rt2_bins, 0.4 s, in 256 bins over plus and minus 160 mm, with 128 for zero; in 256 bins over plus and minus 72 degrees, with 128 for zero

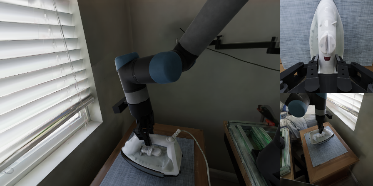R 388 -35 162, -20 1 -98, -6 -100 0, 31. Camera 269 344 500, 33 -87 -37, -94 -32 -8

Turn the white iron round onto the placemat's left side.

0 128 154 128 128 128 190 254
